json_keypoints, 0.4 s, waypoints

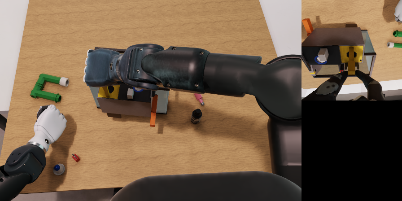R 469 129 286, 38 -6 -93, 17 98 1, 10, tips 11 100 172, 12 132 180, -3 97 122, -22 100 124, -41 101 123. L 474 334 76, 59 50 -63, 64 -77 0, 21, tips -10 98 174, -10 139 185, 4 98 123, 23 100 124, 41 103 123. Camera 109 34 886, 45 -2 -89, -5 -100 0
{"right": {"points": [424.1, 136.1, 397.5, 466.5, 114.8, 286.3, 471.7, 144.0, 286.6], "thumb": [10.9, 99.6, 171.9], "index": [11.5, 132.4, 180.5], "middle": [-3.1, 97.0, 122.2], "ring": [-22.5, 99.6, 124.1], "little": [-41.1, 101.2, 123.5]}, "left": {"points": [402.9, 274.0, 152.0, 487.0, 318.0, 75.8, 460.8, 349.3, 75.8], "thumb": [-9.7, 97.6, 174.4], "index": [-10.2, 138.8, 185.5], "middle": [3.7, 98.0, 122.8], "ring": [23.0, 100.4, 123.9], "little": [41.5, 102.7, 123.2]}}

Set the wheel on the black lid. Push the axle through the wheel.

{"right": {"points": [424.4, 137.2, 382.5, 467.6, 119.4, 271.6, 471.0, 139.2, 271.6], "thumb": [10.9, 99.3, 172.1], "index": [11.5, 132.3, 180.4], "little": [-41.1, 101.2, 123.4]}, "left": {"points": [402.8, 273.9, 151.7, 486.0, 319.0, 75.5, 461.4, 348.2, 75.5], "thumb": [-9.7, 96.9, 174.5], "index": [-10.2, 139.0, 185.5], "little": [41.4, 102.8, 123.0]}}
